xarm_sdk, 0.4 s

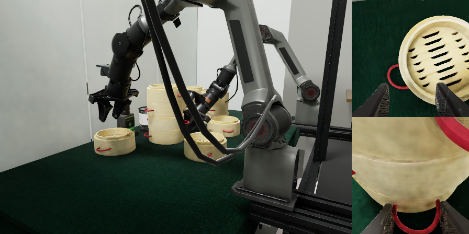R 389 -45 28, 31 71 -63, 91 -42 -2, 42. L 466 254 126, 47 -3 -88, -7 -100 0, 41. Camera -106 773 289, 53 -82 -22, -84 -54 0
right.set_servo_cartesian([389.5, -44.8, 27.8, -178.4, -50.6, 64.0])
right.set_gripper_position(360)
left.set_servo_cartesian([466.2, 254.4, 126.3, -179.8, -27.9, -4.2])
left.set_gripper_position(352)

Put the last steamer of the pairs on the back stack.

right.set_servo_cartesian([389.2, -44.8, 27.9, -178.4, -50.6, 64.0])
right.set_gripper_position(0)
left.set_servo_cartesian([489.8, 260.1, 89.1, -179.8, -28.1, -4.3])
left.set_gripper_position(355)
